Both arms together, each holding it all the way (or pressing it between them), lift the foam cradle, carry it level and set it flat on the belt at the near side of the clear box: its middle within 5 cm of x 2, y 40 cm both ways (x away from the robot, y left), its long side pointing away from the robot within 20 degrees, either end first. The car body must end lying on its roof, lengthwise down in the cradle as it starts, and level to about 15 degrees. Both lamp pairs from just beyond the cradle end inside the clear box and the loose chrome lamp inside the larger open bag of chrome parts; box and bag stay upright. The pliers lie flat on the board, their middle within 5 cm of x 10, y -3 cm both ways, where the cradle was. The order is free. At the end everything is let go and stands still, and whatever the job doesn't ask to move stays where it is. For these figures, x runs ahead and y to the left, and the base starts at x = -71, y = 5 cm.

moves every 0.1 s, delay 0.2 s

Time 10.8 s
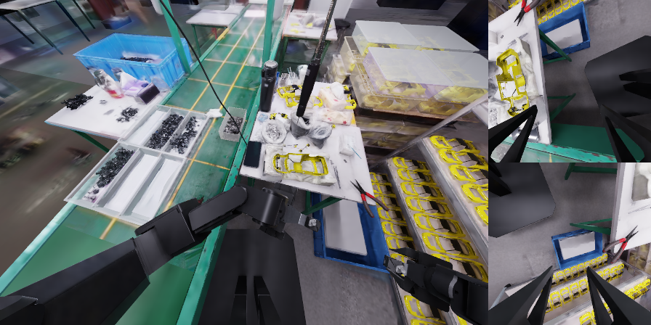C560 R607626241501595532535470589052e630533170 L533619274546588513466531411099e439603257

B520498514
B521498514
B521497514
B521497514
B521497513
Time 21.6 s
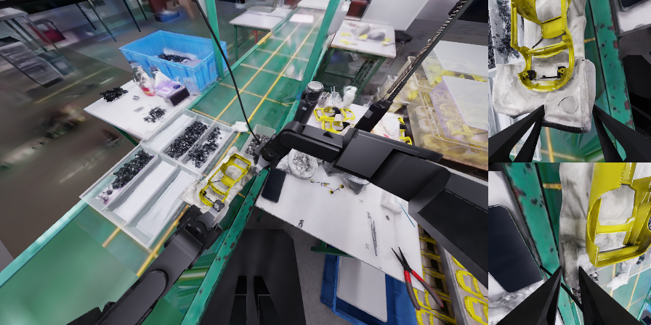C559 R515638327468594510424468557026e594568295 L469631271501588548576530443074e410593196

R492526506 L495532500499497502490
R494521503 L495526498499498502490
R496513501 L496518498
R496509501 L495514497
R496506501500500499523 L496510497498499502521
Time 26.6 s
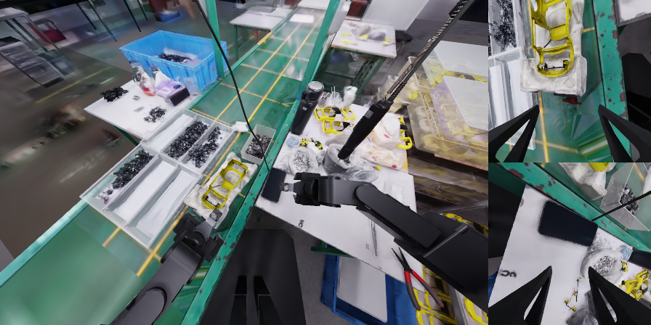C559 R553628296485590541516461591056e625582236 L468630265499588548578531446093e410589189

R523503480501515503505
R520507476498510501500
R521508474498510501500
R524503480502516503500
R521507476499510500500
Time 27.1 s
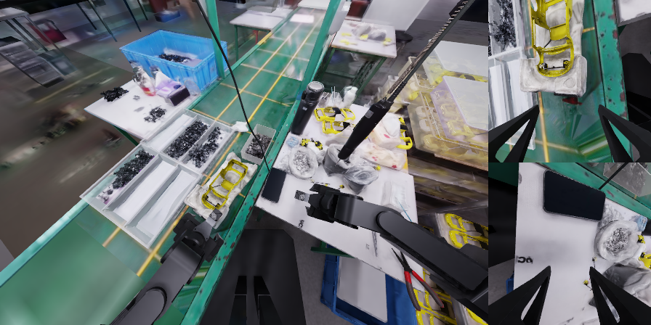C559 R563629289490589545536461585060e631576220 L468630265499588548578531445093e410589189

R519509474498510501500
R525503479501515503500
R521507475498510501500
R520507474497510501506
R524503479501515503506
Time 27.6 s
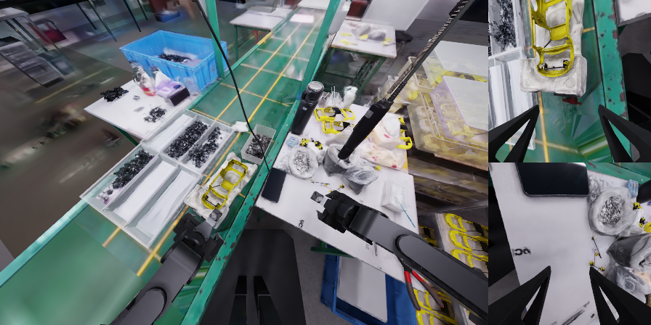C559 R574631278498589546555463575060e633570207 L468630265499588548578531445093e410589189

R520506476498510501500
R519508473497510501500
R525503477500516503500
R519506475498511501500
R517507473497507502505
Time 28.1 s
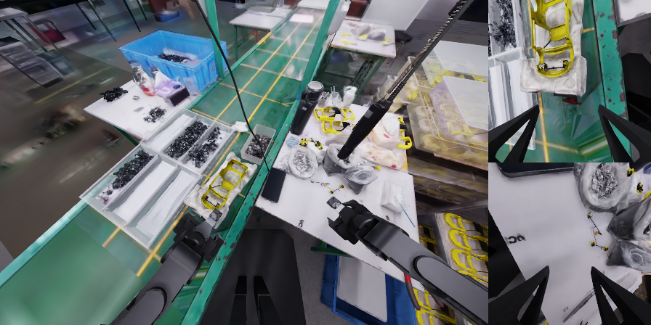C559 R585630273505586550573462557065e634563197 L468630265499588548578531446093e410589189

R523503475499509504505
R530507464496510504500
R530507465497509503500
R533506467497509503500
R535508463496509503500
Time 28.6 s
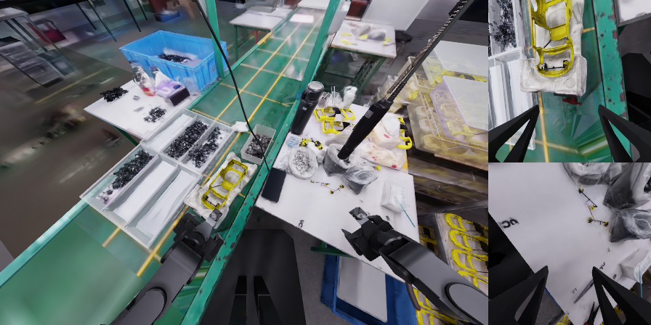C559 R594630263505586551584469545068e636552187 L468630265499588548578531445093e410589189

R527508472496506499500
R527508472496507500506
R529506471498509503506
R537508459495510502505
R527509468495507500500
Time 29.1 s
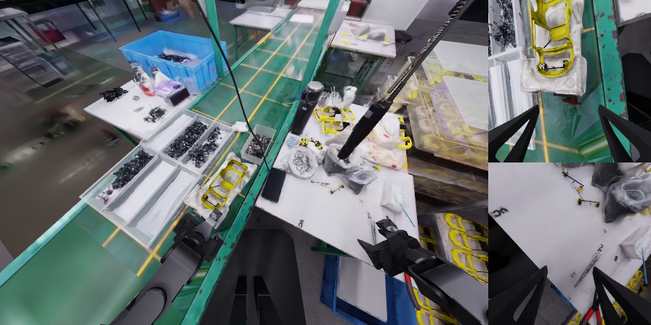C559 R605630254504586551591476534073e636540181 L468630265499588548578531445093e410589189

R528507470496507500500
R529506467497509504500
R538507457495511502500
R530508466495509500500e484490474
R528506468496508501506e481493472
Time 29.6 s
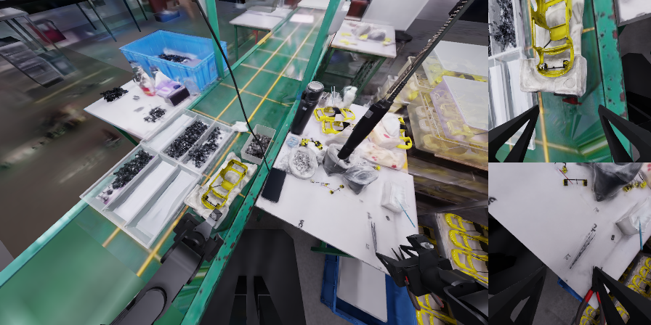C559 R616630243503587549596484523074e634529175 L468630265499588548578531445093e410589189

R532504467499511502506
R541505461497512502500
R530507464495508500500
R530506465495508500500e478500474
R527504466497509503500e473504469
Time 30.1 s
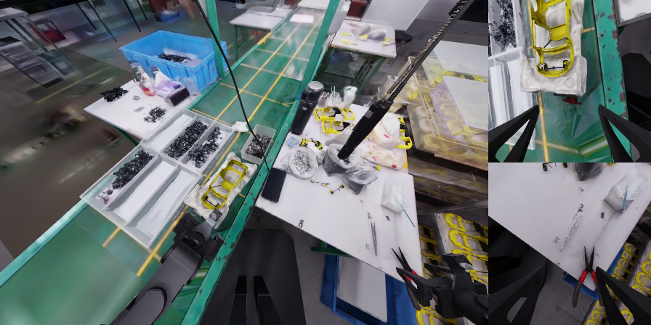C559 R627631233503588548599490511079e628525166 L468630265499588548578531445093e410589189

R537504467499513500500
R531505473498510501500
R520503480497506500500e484507485
R515509484496504500506e482517484
R514513492500506500506
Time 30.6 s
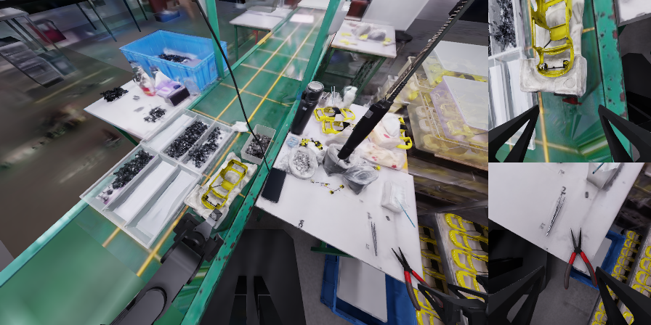C559 R635631223501589545600497502079e622526159 L468630265499588548578531445093e410589189

R512515493499504501500
R510513491498503501500
R507513491497503501500e491516495
R506513492498503501500e489519493
R509511494500504500500
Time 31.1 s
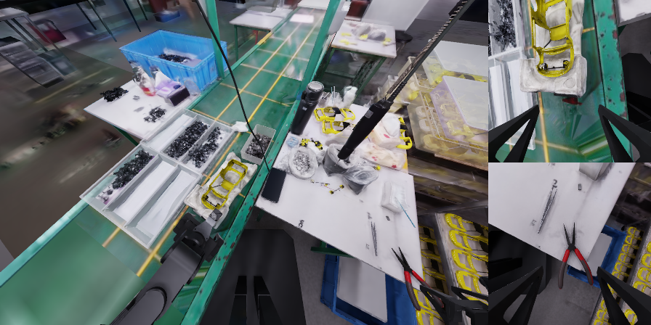C559 R637635223501589545600500499083e619531157 L468630265499588548578531445093e410589189

R509512488498504500500
R507509490498503500500
R504507492e494508496
R502506491e494506496
R504505491
